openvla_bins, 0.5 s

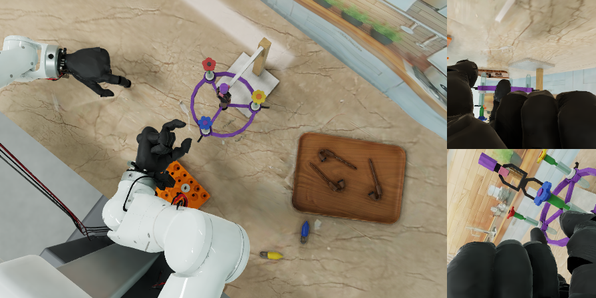R -90 -39 1116, 90 -31 31, 36 93 -10, 26, tips -28 -116 187, -10 -154 199, -24 -119 109, -11 -114 98, 0 -120 88. L -270 -155 1215, 44 53 73, 87 -46 -19, 30, tips -44 133 200, -34 165 195, -32 128 106, -16 126 95, -5 130 83. Camera 1292, 0 -11 -99

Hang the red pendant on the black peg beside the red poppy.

128 128 128 128 128 128 77 128 128 128 128 128 128 128 128 128 128 128 128 128 128 128 98 113 133 178 98 166 92 128 128 128 128 128 128 128 128 128 128 128 128 128 128 128
